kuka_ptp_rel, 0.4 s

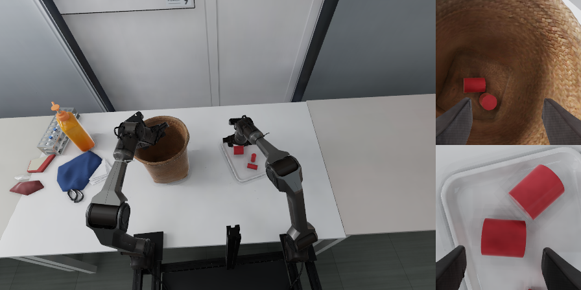R joints 28 122 -101 -5 58 23, 461 -119 93, 27 2 -96, 4 -100 -1, 67. L joints -10 87 -87 -3 63 -41, 387 236 273, 49 -9 -87, 42 -85 32, 61. Camera -192 -12 1057, 56 0 -83, -4 -100 -3

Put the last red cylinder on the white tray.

R: PTP_REL {A1 -0.58, A2 -4.18, A3 -4.26, A4 1.67, A5 5.15, A6 -6.99}
R: GRIP(67.9)
L: GRIP(62.0)
